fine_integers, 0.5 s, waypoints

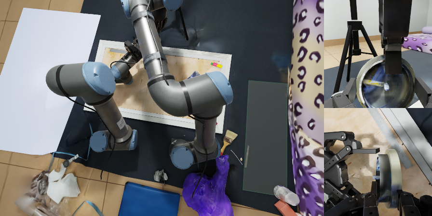R 651 16 256, -29 20 -94, 77 -54 -35, 25. L 642 35 235, 82 -58 -6, -58 -82 0, 79. Camera 165 -164 943, 11 11 -99, 17 -98 -9
65114,1625,25625,-24980,-12979,2365,2519,64153,3550,23490,19359,-6150,18159,7949

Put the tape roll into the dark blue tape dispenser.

66275,-38,25947,-24884,-13186,2289,39,62363,4829,23590,19368,-6138,18158,8756
